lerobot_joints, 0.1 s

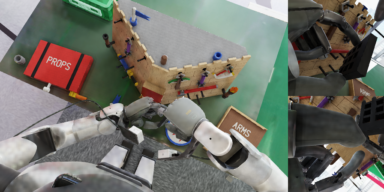R joints -52 -32 57 -128 52 50 -12, 293 -63 283, 18 6 -98, 48 86 14, 26, tips 97 98 121, 80 152 119, 44 105 59, 26 112 67, 5 111 69. L joints -15 5 -52 -81 -23 14 -19, 300 -58 215, -7 -95 -30, -78 24 -58, 49, tips 47 -97 137, 37 -177 131, 12 -108 69, -7 -113 76, -29 -111 74. Camera 183 -33 974, 22 9 -97, 36 -93 0
{"right_j1.pos": -52.2, "right_j2.pos": -32.3, "right_j3.pos": 57.0, "right_j4.pos": -127.6, "right_j5.pos": 51.9, "right_j6.pos": 49.6, "right_j7.pos": -12.3, "right_grip.pos": 27, "right_thumb_x.pos": 96.8, "right_thumb_y.pos": 98.2, "right_thumb_z.pos": 120.9, "right_index_x.pos": 79.9, "right_index_y.pos": 152.0, "right_index_z.pos": 119.1, "right_middle_x.pos": 44.2, "right_middle_y.pos": 104.8, "right_middle_z.pos": 59.5, "right_ring_x.pos": 25.9, "right_ring_y.pos": 111.9, "right_ring_z.pos": 67.1, "right_little_x.pos": 4.9, "right_little_y.pos": 111.4, "right_little_z.pos": 69.4, "left_j1.pos": -15.0, "left_j2.pos": 5.0, "left_j3.pos": -52.1, "left_j4.pos": -80.7, "left_j5.pos": -23.3, "left_j6.pos": 14.3, "left_j7.pos": -18.8, "left_grip.pos": 53, "left_thumb_x.pos": 46.8, "left_thumb_y.pos": -96.7, "left_thumb_z.pos": 137.1, "left_index_x.pos": 37.2, "left_index_y.pos": -177.1, "left_index_z.pos": 130.5, "left_middle_x.pos": 11.9, "left_middle_y.pos": -107.9, "left_middle_z.pos": 69.2, "left_ring_x.pos": -7.1, "left_ring_y.pos": -113.0, "left_ring_z.pos": 75.6, "left_little_x.pos": -28.9, "left_little_y.pos": -110.6, "left_little_z.pos": 74.2}

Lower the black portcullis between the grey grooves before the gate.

{"right_j1.pos": -57.3, "right_j2.pos": -30.6, "right_j3.pos": 61.4, "right_j4.pos": -126.5, "right_j5.pos": 54.2, "right_j6.pos": 51.3, "right_j7.pos": -16.1, "right_grip.pos": 26, "right_thumb_x.pos": 96.8, "right_thumb_y.pos": 98.2, "right_thumb_z.pos": 120.9, "right_index_x.pos": 79.9, "right_index_y.pos": 151.8, "right_index_z.pos": 119.1, "right_middle_x.pos": 44.2, "right_middle_y.pos": 104.8, "right_middle_z.pos": 59.4, "right_ring_x.pos": 25.9, "right_ring_y.pos": 111.9, "right_ring_z.pos": 67.1, "right_little_x.pos": 4.9, "right_little_y.pos": 111.4, "right_little_z.pos": 69.4, "left_j1.pos": -15.0, "left_j2.pos": 4.8, "left_j3.pos": -52.0, "left_j4.pos": -80.6, "left_j5.pos": -23.3, "left_j6.pos": 14.5, "left_j7.pos": -18.9, "left_grip.pos": 0, "left_thumb_x.pos": 46.8, "left_thumb_y.pos": -96.8, "left_thumb_z.pos": 137.1, "left_index_x.pos": 37.2, "left_index_y.pos": -176.5, "left_index_z.pos": 130.6, "left_middle_x.pos": 11.9, "left_middle_y.pos": -107.9, "left_middle_z.pos": 69.2, "left_ring_x.pos": -7.1, "left_ring_y.pos": -113.0, "left_ring_z.pos": 75.6, "left_little_x.pos": -28.9, "left_little_y.pos": -110.6, "left_little_z.pos": 74.2}
